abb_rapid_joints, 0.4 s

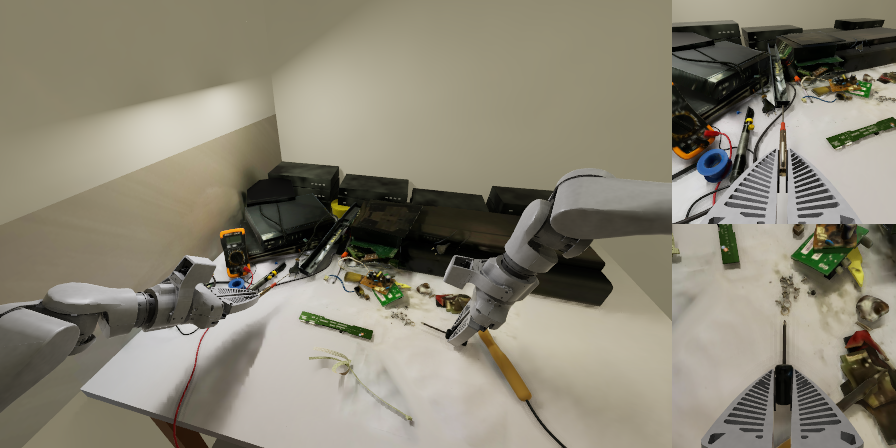R joints 20 -77 -107 -126 56 -62 23, 278 -250 23, 10 18 -98, 88 -48 0, 21. L joints 95 41 -19 -128 -25 45 -37, 350 236 72, 64 -50 -59, -62 -78 -1, 9. Base. Camera -115 28 586, 84 0 -54, 0 -100 0
T_ROB_R: MoveAbsJ [20.2,-76.6,-107.1,-125.8,56.3,-62.0,23.4], vmax, fine, tool0;
T_ROB_R: g_MoveTo 21.2;
T_ROB_L: MoveAbsJ [95.5,41.4,-19.3,-127.7,-25.1,45.2,-37.0], vmax, fine, tool0;
T_ROB_L: g_MoveTo 9.1;
Set_base [0.0,0.0,0.0];

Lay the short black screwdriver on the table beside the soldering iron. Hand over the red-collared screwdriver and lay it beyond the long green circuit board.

T_ROB_R: MoveAbsJ [22.1,-76.4,-110.3,-125.6,57.3,-61.5,22.5], vmax, fine, tool0;
T_ROB_R: g_MoveTo 43.8;
T_ROB_L: g_MoveTo 0.0;
Set_base [0.0,0.1,0.0];
